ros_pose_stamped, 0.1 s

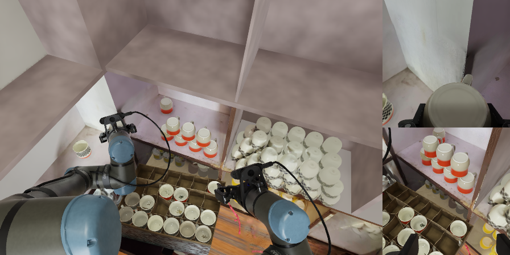R 454 -40 273, 56 43 -71, 61 -80 0, 87. L 584 466 202, 62 53 -58, 65 -76 0, 68. Camera 80 -20 1002, 59 19 -78, 30 -95 0
right_pose: {position: {x: 0.4537, y: -0.0397, z: 0.2726}, orientation: {x: -0.876, y: -0.296, z: -0.361, w: 0.121}}
right_gripper: {position: 0.0875}
left_pose: {position: {x: 0.5841, y: 0.4655, z: 0.2019}, orientation: {x: -0.833, y: -0.306, z: -0.431, w: 0.160}}
left_gripper: {position: 0.0682}

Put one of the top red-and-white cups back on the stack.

right_pose: {position: {x: 0.4536, y: -0.0396, z: 0.2726}, orientation: {x: -0.876, y: -0.296, z: -0.362, w: 0.121}}
left_pose: {position: {x: 0.5834, y: 0.4531, z: 0.2217}, orientation: {x: -0.833, y: -0.307, z: -0.432, w: 0.160}}
left_gripper: {position: 0.0438}
